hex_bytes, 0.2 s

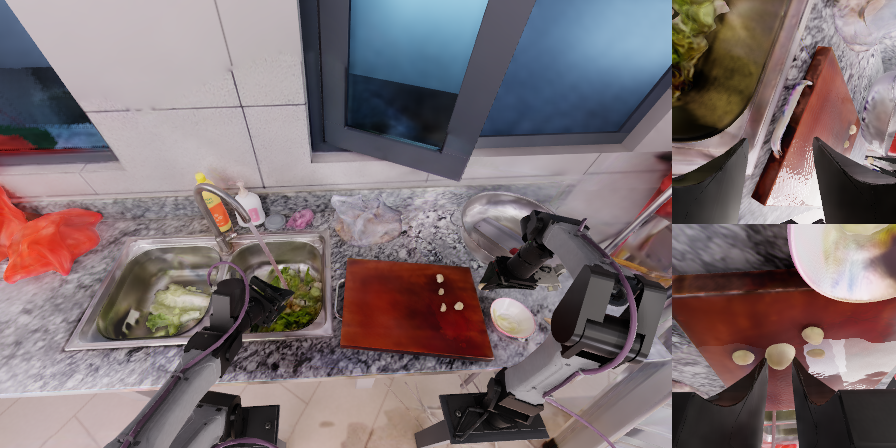R 418 698 392, -11 99 -1, -12 -3 -99, 18. L -143 694 348, 32 55 77, 48 -80 37, 49. Camera 802, -1 75 67, 100 1 0

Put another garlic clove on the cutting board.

5DC7F090F7F68BC80FFFF8008008008008008006D5
